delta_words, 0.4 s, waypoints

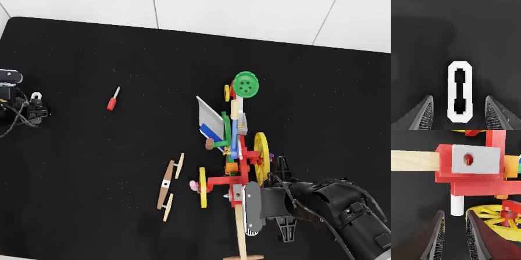R 130 696 134, -28 93 24, -6 -26 96, 19. L -390 786 363, 2 87 49, 100 0 -4, 47. Camera 800, 0 93 36, 100 0 0

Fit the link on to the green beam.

R right 0 close 1 L right 0 tipaway 0 close 47
